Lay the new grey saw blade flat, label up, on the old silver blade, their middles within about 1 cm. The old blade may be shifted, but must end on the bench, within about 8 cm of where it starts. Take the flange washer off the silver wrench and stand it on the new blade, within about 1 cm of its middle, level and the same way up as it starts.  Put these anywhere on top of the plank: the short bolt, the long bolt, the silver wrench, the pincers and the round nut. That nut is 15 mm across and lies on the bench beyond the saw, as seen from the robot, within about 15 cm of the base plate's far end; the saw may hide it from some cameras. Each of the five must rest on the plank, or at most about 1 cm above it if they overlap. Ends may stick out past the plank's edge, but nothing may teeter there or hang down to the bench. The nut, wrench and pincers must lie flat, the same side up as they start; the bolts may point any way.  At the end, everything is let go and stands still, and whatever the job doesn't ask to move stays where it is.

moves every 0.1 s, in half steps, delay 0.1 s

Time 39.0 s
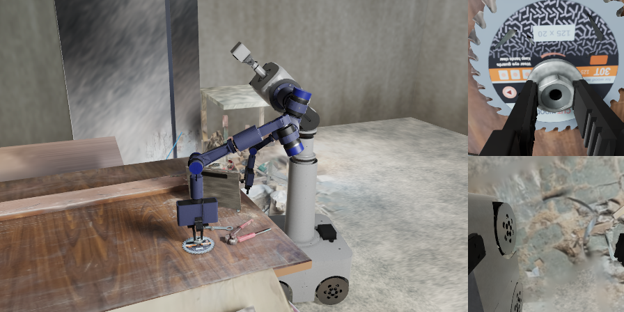C520 R519800901486599497493502600082e601677914 L461710598500600500402500479020e539601610

L500512500
L500506500500500500514
L500502500500500500513
L500500500500500500507
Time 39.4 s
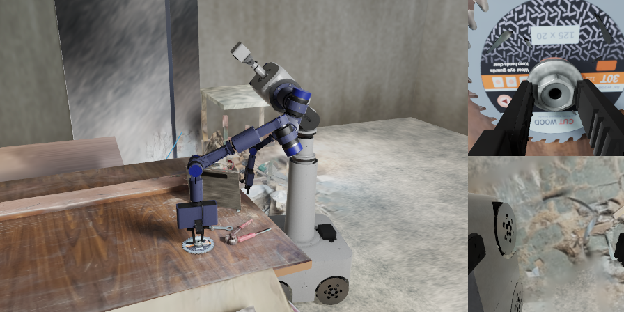C520 R519800901486599497493502600082e601677914 L460711598500600499402500479032e538601610

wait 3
L500490500
L500480500
L500452500
L500426500
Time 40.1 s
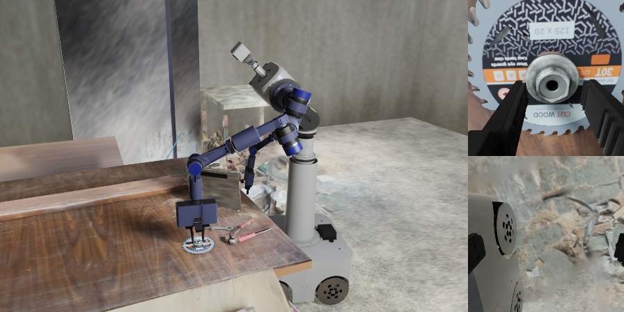C520 R519800901486599497493502600082e601677914 L460706598501600499402500479032e539600610

L498450500
L498486500
hold
hold
